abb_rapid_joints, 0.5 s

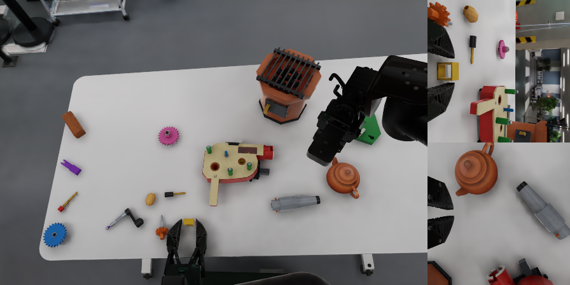R joints -75 -46 86 -84 18 -16 76, 495 -213 91, 3 -1 -100, 55 84 1, 10. L joints 17 39 -55 -104 16 -22 57, 313 142 15, 97 3 -25, 3 -100 0, 38. Camera 155 -3 854, 42 9 -90, 3 -100 -9
T_ROB_R: MoveAbsJ [-74.8,-45.6,86.2,-84.3,17.9,-16.4,75.9], vmax, fine, tool0;
T_ROB_R: g_MoveTo 9.7;
T_ROB_L: MoveAbsJ [16.5,39.1,-54.9,-104.0,16.3,-22.3,57.3], vmax, fine, tool0;
T_ROB_L: g_MoveTo 37.7;

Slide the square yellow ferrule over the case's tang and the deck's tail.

T_ROB_R: g_MoveTo 10.1;
T_ROB_L: MoveAbsJ [16.5,38.9,-54.9,-103.8,16.3,-22.3,57.3], vmax, fine, tool0;
T_ROB_L: g_MoveTo 0.0;
